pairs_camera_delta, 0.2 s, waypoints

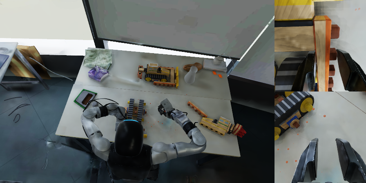R 160 112 1100, -42 -18 89, 80 -53 28, 24. L -98 211 1135, 1 52 85, -99 -13 9, 27. Camera 1107, 0 -51 -86

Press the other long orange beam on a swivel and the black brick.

R: position x=+41 y=+11 z=+5 rotation rx=-1.9 ry=+6.0 rz=+10.5 | L: rotation rx=+0.0 ry=+0.1 rz=+0.0 grip=-27
